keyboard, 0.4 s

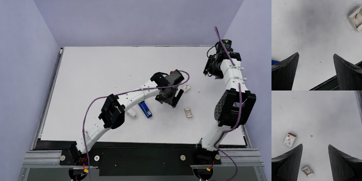R 415 798 573, 20 87 44, 91 0 -42, 54. L 172 875 433, 36 92 18, 82 -22 -53, 69. Camera 951, -1 86 51, 100 1 0

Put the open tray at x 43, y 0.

R> s1 x1 L> d60 f8 s21 i12 e24 l6 z7
